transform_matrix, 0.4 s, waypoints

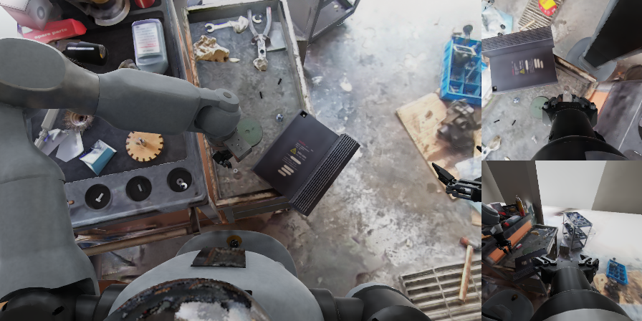R 302 -471 180, 77 29 -57, 36 -93 2, 102. L 340 -3 -94, -12 -12 -98, -67 74 -1, 24. Camera 101 -27 868, 25 1 -97, 2 -100 0
right matrix: 0.530 0.365 0.765 0.302 0.222 -0.931 0.290 -0.471 0.818 0.016 -0.574 0.180; gripper: 0.102
left matrix: -0.732 -0.670 -0.124 0.340 -0.659 0.742 -0.123 -0.003 0.174 -0.008 -0.985 -0.094; gripper: 0.024

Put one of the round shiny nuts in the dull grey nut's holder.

left matrix: -0.701 -0.703 -0.125 0.342 -0.692 0.712 -0.122 -0.003 0.174 0.001 -0.985 -0.148
